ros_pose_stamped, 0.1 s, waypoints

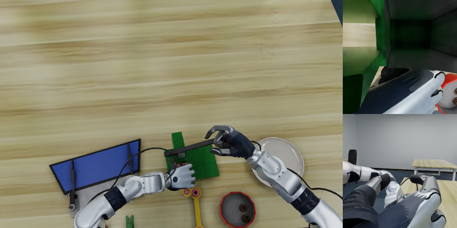R 296 -48 373, -23 95 21, 97 23 1, 27, tips 12 75 136, 13 114 134, -1 78 86, -15 79 84, -29 84 78. L 263 13 111, 15 -5 -99, 13 -99 7, 15, tips -4 84 130, -7 113 131, 4 82 83, 18 84 81, 32 88 73. Camera 71 45 1030, 43 0 -90, -5 -100 -2
right_pose: {position: {x: 0.2965, y: -0.0479, z: 0.3727}, orientation: {x: -0.386, y: -0.495, z: -0.484, w: 0.609}}
right_gripper: {position: 0.0266}
right_thumb: {thumb_x: 0.0121, thumb_y: 0.0749, thumb_z: 0.1356}
right_index: {index_x: 0.0130, index_y: 0.1140, index_z: 0.1345}
right_middle: {middle_x: -0.0006, middle_y: 0.0779, middle_z: 0.0857}
right_ring: {ring_x: -0.0150, ring_y: 0.0794, ring_z: 0.0840}
right_little: {little_x: -0.0294, little_y: 0.0839, little_z: 0.0778}
left_pose: {position: {x: 0.2629, y: 0.0132, z: 0.1114}, orientation: {x: 0.995, y: 0.066, z: 0.073, w: 0.029}}
left_gripper: {position: 0.0154}
left_thumb: {thumb_x: -0.0040, thumb_y: 0.0844, thumb_z: 0.1304}
left_index: {index_x: -0.0068, index_y: 0.1132, index_z: 0.1307}
left_middle: {middle_x: 0.0038, middle_y: 0.0817, middle_z: 0.0833}
left_ring: {ring_x: 0.0180, ring_y: 0.0837, ring_z: 0.0808}
left_little: {little_x: 0.0319, little_y: 0.0881, little_z: 0.0734}

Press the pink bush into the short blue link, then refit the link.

right_pose: {position: {x: 0.2942, y: -0.0514, z: 0.3988}, orientation: {x: -0.383, y: -0.494, z: -0.489, w: 0.609}}
right_gripper: {position: 0.0296}
right_thumb: {thumb_x: 0.0120, thumb_y: 0.0754, thumb_z: 0.1355}
right_index: {index_x: 0.0128, index_y: 0.1129, index_z: 0.1342}
left_pose: {position: {x: 0.2627, y: 0.0137, z: 0.1105}, orientation: {x: 0.995, y: 0.066, z: 0.071, w: 0.028}}
left_gripper: {position: 0.0000}
left_thumb: {thumb_x: -0.0040, thumb_y: 0.0843, thumb_z: 0.1305}
left_index: {index_x: -0.0067, index_y: 0.1131, index_z: 0.1307}
